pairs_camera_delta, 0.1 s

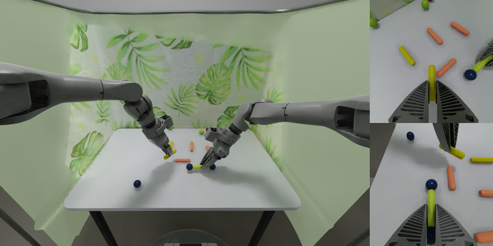R 91 212 747, -50 75 43, -1 -50 87, 17. L -84 158 776, 24 66 71, 76 32 -56, 16. Base. Camera 596, 0 -87 -50

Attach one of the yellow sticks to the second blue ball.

R: position x=+0 y=+0 z=+0 rotation rx=-0.1 ry=+0.0 rz=+0.0 grip=-17 | L: position x=+1 y=+6 z=-7 rotation rx=-0.5 ry=+7.2 rz=+4.5 grip=-16 | base forward=+0 left=+0 turn_left=+0.0
